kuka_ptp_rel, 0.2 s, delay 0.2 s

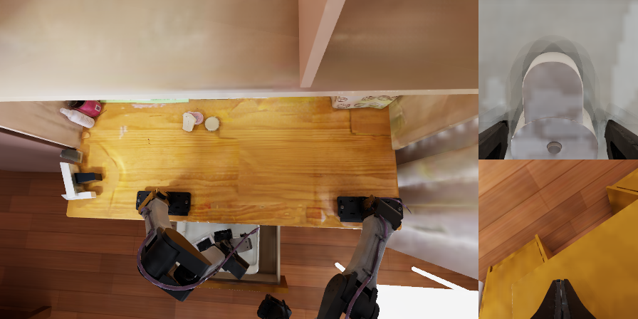R joints 143 150 106 -47 19 -8, -336 -27 89, 21 25 -95, 46 83 31, 0. L joints -126 128 45 -7 1 -51, -162 135 48, -1 2 -100, -97 -26 0, 69. Camera 6 -8 1037, 18 11 -98, 3 -99 -10

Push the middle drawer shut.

L: PTP_REL {A1 -0.04, A2 -8.36, A3 0.05, A4 -8.58, A5 0.00, A6 -0.04}
L: GRIP(68.8)
